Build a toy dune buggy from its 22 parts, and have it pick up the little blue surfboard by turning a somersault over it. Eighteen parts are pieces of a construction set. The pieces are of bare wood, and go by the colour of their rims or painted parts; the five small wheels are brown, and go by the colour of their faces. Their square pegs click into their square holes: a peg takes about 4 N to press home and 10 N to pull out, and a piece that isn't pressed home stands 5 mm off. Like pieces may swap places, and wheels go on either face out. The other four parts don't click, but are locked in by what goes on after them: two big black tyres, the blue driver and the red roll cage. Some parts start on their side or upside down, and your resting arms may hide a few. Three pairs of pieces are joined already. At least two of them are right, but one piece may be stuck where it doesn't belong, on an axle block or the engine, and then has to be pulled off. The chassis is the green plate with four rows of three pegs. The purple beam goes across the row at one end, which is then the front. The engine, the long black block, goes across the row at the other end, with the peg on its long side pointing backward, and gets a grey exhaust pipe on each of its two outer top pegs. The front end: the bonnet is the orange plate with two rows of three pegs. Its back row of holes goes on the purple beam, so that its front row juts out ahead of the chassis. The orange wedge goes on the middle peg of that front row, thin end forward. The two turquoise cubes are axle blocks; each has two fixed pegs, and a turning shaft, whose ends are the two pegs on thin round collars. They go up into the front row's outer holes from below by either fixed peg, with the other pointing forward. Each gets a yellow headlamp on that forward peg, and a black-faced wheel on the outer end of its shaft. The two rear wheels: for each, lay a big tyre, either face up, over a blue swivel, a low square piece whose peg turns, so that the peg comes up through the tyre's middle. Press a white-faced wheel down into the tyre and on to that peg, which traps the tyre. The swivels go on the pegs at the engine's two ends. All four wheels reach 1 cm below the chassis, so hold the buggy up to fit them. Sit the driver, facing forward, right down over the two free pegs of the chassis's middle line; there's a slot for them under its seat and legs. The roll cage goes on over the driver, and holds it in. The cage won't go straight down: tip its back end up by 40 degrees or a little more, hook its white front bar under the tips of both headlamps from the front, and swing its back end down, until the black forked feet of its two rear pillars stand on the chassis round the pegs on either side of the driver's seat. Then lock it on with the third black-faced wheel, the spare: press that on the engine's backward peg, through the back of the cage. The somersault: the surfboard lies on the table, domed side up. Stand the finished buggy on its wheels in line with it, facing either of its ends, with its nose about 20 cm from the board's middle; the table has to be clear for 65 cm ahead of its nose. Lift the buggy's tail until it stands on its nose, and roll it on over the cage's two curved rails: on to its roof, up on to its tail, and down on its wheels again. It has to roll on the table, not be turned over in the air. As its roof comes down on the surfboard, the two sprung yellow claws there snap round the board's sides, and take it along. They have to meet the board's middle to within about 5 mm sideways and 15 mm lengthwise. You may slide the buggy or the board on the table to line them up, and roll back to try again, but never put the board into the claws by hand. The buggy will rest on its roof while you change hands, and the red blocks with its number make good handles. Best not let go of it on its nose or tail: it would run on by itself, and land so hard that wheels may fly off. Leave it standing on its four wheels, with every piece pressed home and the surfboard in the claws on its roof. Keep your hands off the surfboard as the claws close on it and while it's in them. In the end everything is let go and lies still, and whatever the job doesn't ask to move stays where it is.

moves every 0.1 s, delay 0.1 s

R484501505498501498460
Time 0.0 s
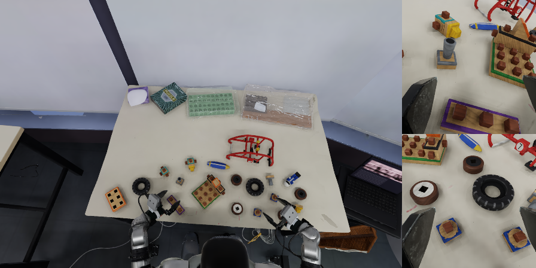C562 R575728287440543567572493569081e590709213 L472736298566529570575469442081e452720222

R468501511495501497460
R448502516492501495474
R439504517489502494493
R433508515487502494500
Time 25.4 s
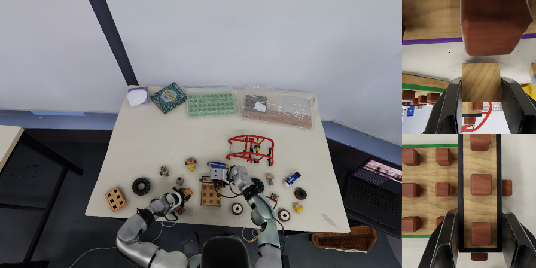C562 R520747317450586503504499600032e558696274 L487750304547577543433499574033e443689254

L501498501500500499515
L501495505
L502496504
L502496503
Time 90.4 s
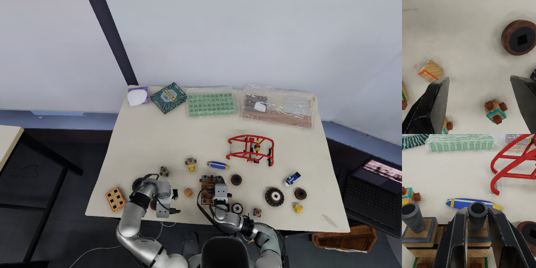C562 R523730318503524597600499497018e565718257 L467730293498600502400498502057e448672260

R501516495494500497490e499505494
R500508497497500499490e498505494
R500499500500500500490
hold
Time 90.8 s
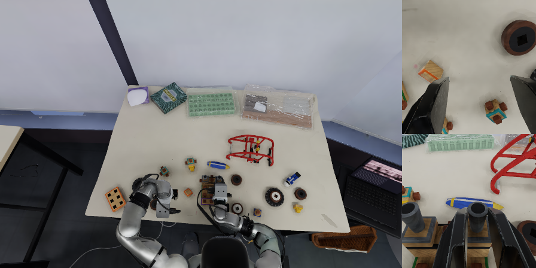C562 R523730318504525597600499497018e564719256 L467730293498600502400498502057e448672260

R500502499
R500502499
R500502499
R500502499
R500502499
R500502499
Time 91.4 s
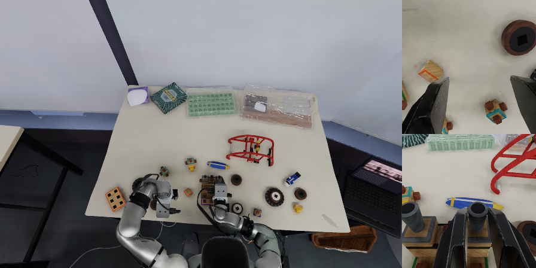C562 R523730318503525597600499497018e564719256 L467730293498600502400498502057e448672260

R500502499
R500502499
R500502499
hold
R500501499500500499519 L481502497504495502524
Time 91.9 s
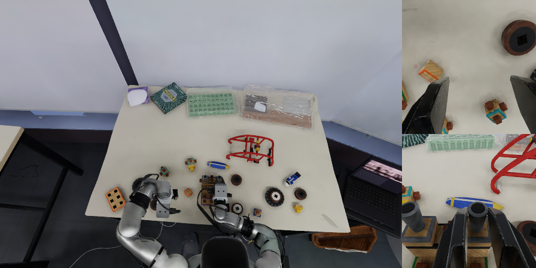C562 R523730318503525597600499497018e564719256 L467730293498600502400498502057e447672259

R500501499500500499519 L463504495509489503524
R501485489500500500513 L442506493514484505513
R501466479 L435506494517482506500
R525467480 L429506494519481507500
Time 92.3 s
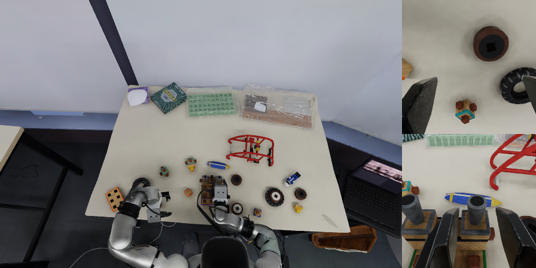C562 R523727314503527596600497497035e568719254 L450732291494599514402496482080e442673248

R551476488e545495477 L427505495519481507500
R571488497e560488464 L426505495519481508500
R568487500503499503500 L424506494519479508500
R572486505504499503500 L433507494516481507500
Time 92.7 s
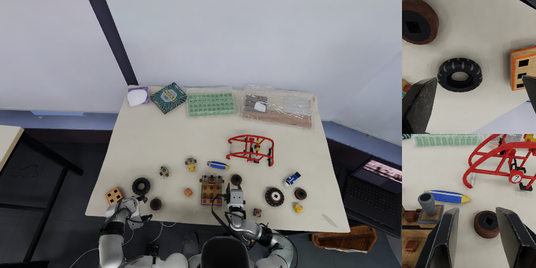C562 R542725309504529596600495497035e580716246 L428733289484594531408497461080e439672238

R570486505504499505500 L443506495514484506500
R560485506505500505500 L461510498509490504500
R551485508506500504500 L474515499506493503500
R538486508506500503500 L487512500503497502500
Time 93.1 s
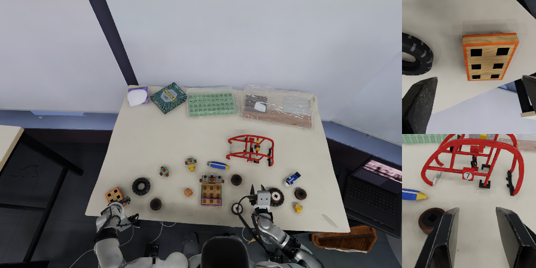C562 R567725308502530595600498498035e596702231 L410737289473587541417500445080e439673236

R532487507505501501500 L492505499501498502500
R519489506504501501500 L496501498
R511490505503501500500e500499497 L497501497
R505492504e499503498 L497501497
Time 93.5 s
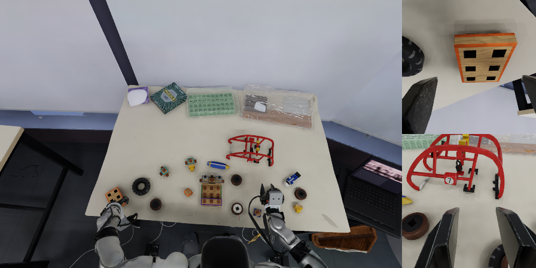C562 R574724309502528596600500498035e598698228 L409738290472586542417500444080e439674237

R505494503 L497501497
R504494503 L498501498
R503494503 L498501498
R503496502 L498501499
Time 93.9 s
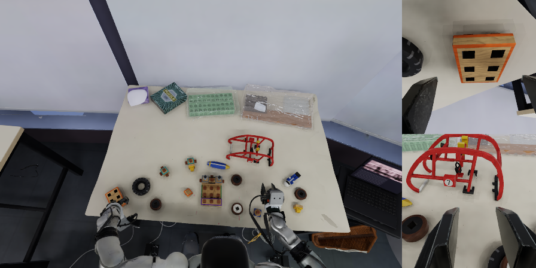C562 R575723309502528596600500498035e597699227 L409739289471586542417500444080e439674237

R502497502 L499501499
R502498501
hold
hold
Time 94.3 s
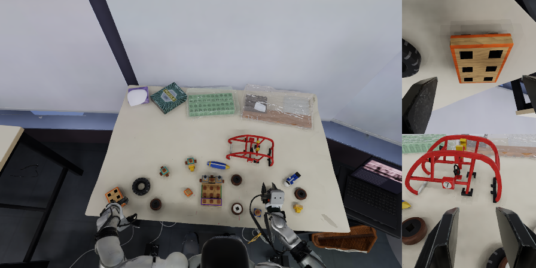C562 R575722310503527596600500497035e597699227 L408739289471586541418499443080e439674237

hold
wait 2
L499508501500499499500
L496516502
L495520504
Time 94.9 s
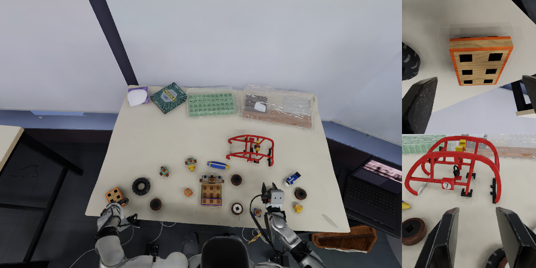C562 R575722310503526596600500497035e597699227 L408742289471587540417499444080e439675239

L494516504
L495512504
L496506502
L497505502
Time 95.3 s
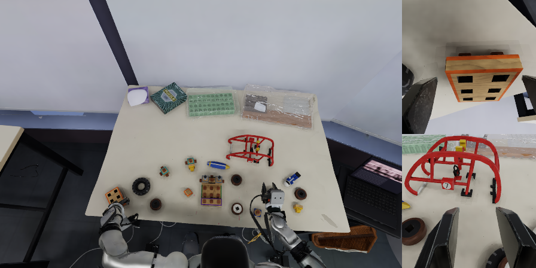C562 R576722310503526596600499497035e597699227 L407747290471587540418499443080e439678243

L497505502
L497507502
L497507502
L496507502
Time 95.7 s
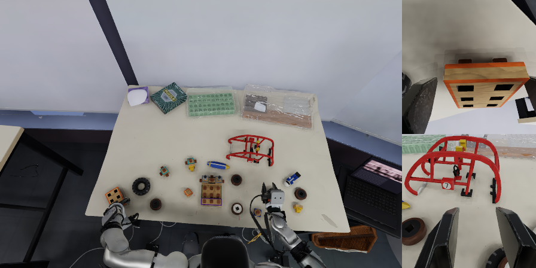C562 R576722310503526596600499497035e597699227 L407749291471587540418499443080e439679244

L497505502
L497502501
L497500500
hold
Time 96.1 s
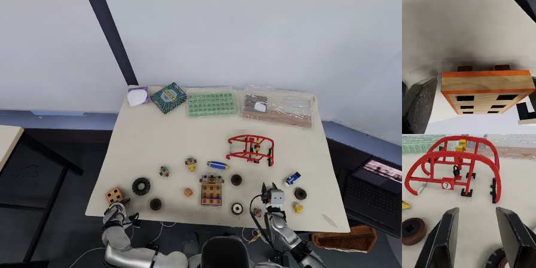C562 R576722310503526596600499497035e597699227 L407751291471587541418499443080e439680246

hold
hold
hold
hold
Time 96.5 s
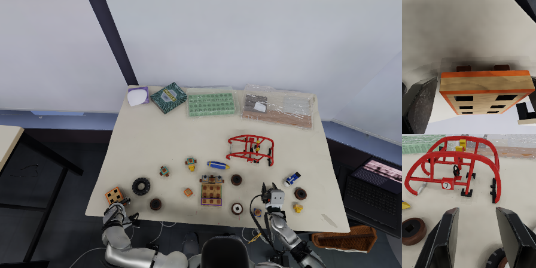C562 R576722310503526596600499497035e597699227 L406751291471587541418500443080e439681246

hold
hold
hold
R492499496503492502540 L500499500500499500470
R483498491505483504540 L500499500500499500470
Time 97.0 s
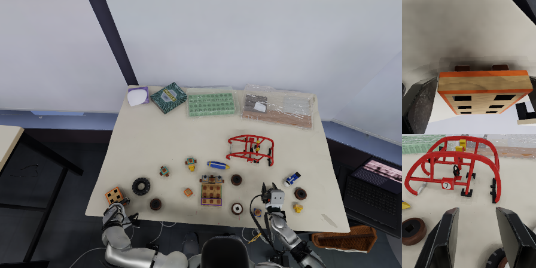C562 R575722309500526597600500500049e597698226 L406751291471587541418500443068e439680245

R475495487508474506532 L501482500499499498482
R469492486510468507513 L501464500498499496488
R468492484511466508500 L521461498491496488488
R468493482511465508500 L542471495484494480488
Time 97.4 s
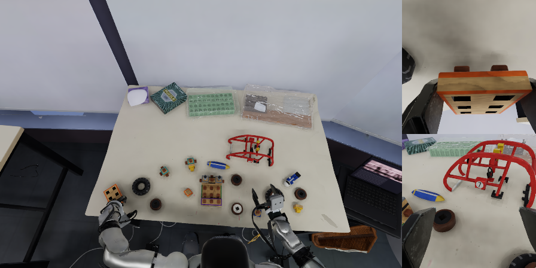C562 R566722305470518594595506530080e597698223 L407743293475588541419504441063e439677244

R468496481510466508500 L562480496481493474490
R467498479509465508500 L570483497482493471490
R468499479509465508500 L576484501483494470490
R469500478508465508500 L577482503484493470490
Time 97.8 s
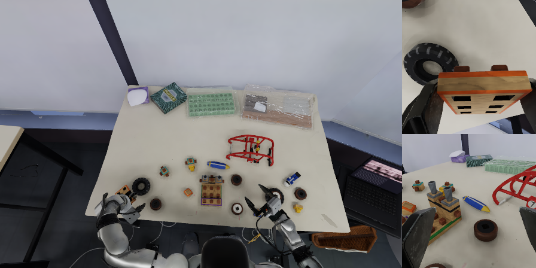C562 R555719299432501574574506567080e596702225 L426736291497598519427511432063e441675247

R469501478508466508500 L578482504484493470490
R469501477507466508500 L578481503484493470490
R474501482506470507500 L579481503484493470490
R479501486504475506500 L578480502484492471490e503504509
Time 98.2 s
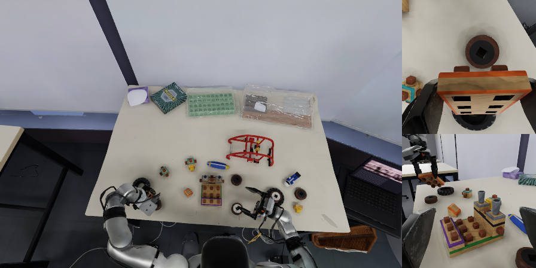C562 R542718292407486534534500594080e592709233 L454729291532595499442519421063e442675252

R483500492502484504500 L578480502483493471490e503505510
R483499496500490503500 L579477505484493470490
R489499498499495502500 L580474507486494470490
R493500498499497502500 L577475504484493471490
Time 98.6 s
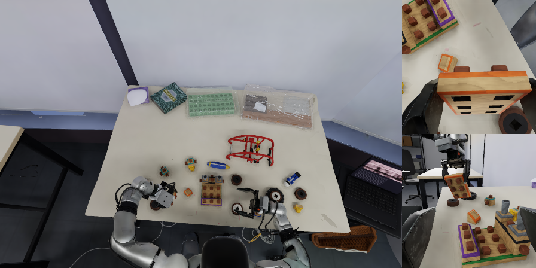C562 R537717291403483520520498598080e589712238 L479724291561578485457516411063e444676256

R497500499 L577475504485493470490
R497499499 L577474505485492470490
R497499500 L576474504485492470490
R497498500 L576473504485492470490
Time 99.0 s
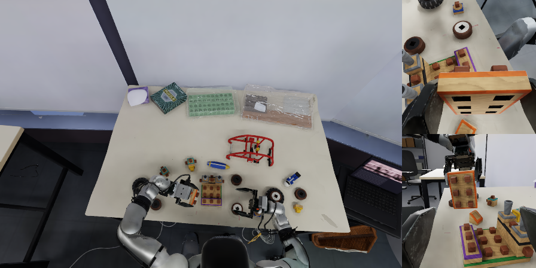C562 R537718291403483519520498598080e588712239 L501719292581555479469510405063e447679261

R498499500 L565475504488493474490
L555476504490494477490e513519515
L540480503493496483490e510517510
L533480502496498486490
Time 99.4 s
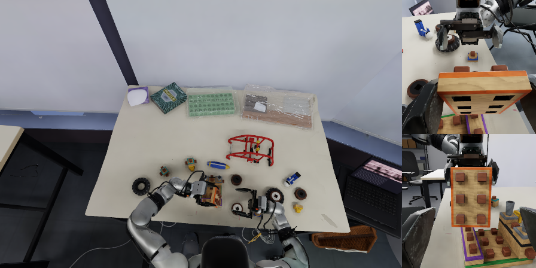C562 R536718290403482518519498598080e588712239 L523715292595526481480498402063e453684267

L520482502500499491490
L511486499501500494490
L505489499502501496490
L505489498502502497490
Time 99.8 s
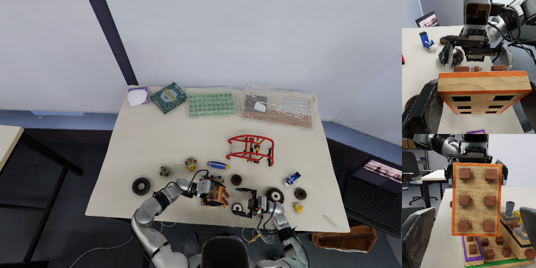C562 R536718290403482518519499598080e588712239 L527713293596521482483497402063e454687268

L505489498502502497490
L505490498502502497490
L504491498501502497490
L503494498
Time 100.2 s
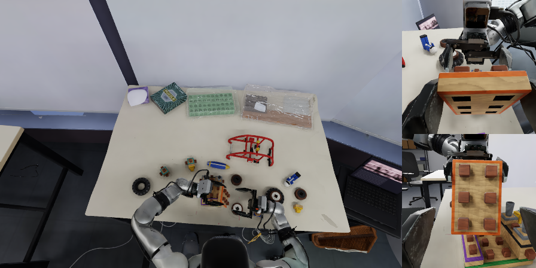C562 R536718290403482518519499598080e588712239 L528712293596520482482498402063e454687268

L502496499
L501498499
hold
hold
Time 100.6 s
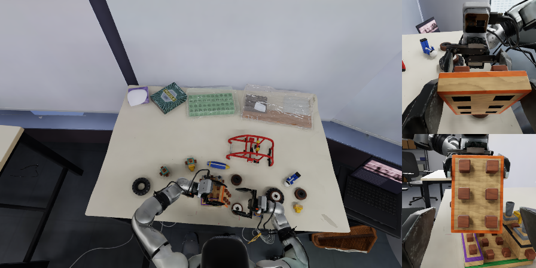C562 R536718290403482518519499598080e588712239 L528710293597518482481499402063e455687269

hold
hold
hold
R493500501498500501500
R486500503497500502500
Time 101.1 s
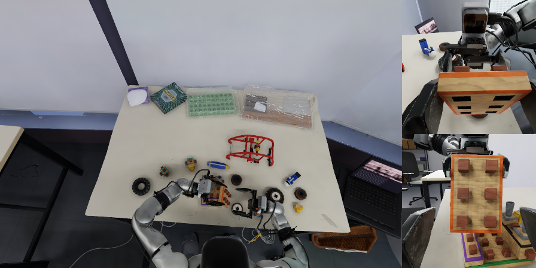C562 R536718291403482518519499598080e588712239 L528710292597518481481499402063e455687269

R487500502497500502500
R487500500
R488500500
R486499500
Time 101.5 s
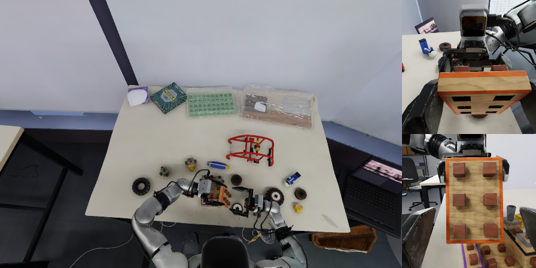C562 R531717292404479520520502598080e586714240 L528710292597518481481499402063e455687269

R490500500
R491500499
R491500500
R490499499
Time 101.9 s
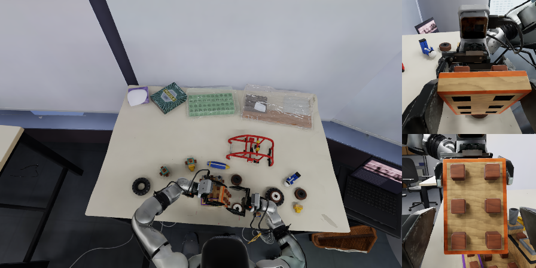C562 R529716292404479520520502598080e586714241 L528710292597518481481499402063e455687269

R490499500
R492500499
R494501499
R497501498
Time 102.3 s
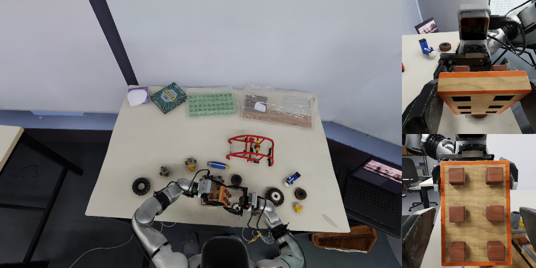C562 R526716293404479520520502598080e585714242 L528710292597518481481499402063e455687269

R498501498
R498500498
R498500499
hold
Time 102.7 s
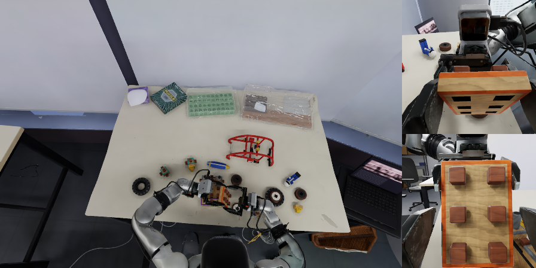C562 R526716293404479519519502598080e585714242 L528710292597518481481499402063e455687269

hold
hold
R500500500500500500469
R500500500500500500469
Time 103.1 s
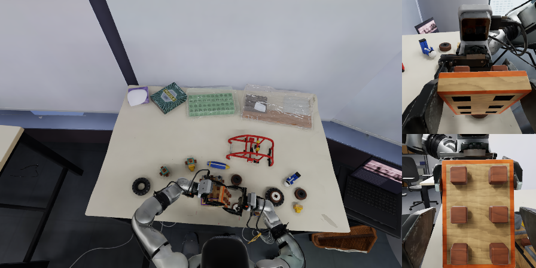C562 R526716293404480519519502598074e585714242 L528710292597518481481499402063e455687269

R500500500500500500482
R500500500500500500488
R500500500500500500488
R500500500500500500488
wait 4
L500500500500500500519
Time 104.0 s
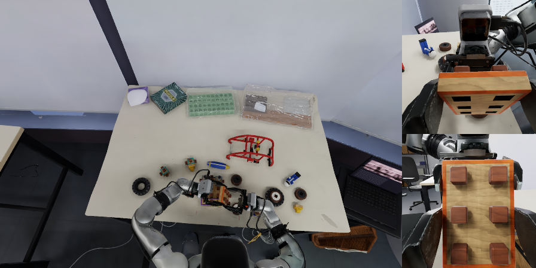C562 R526716293404480519519502598063e585714242 L528710292597518481481499402063e455687269

L500500500500500500519
L500500500500500500514
hold
hold
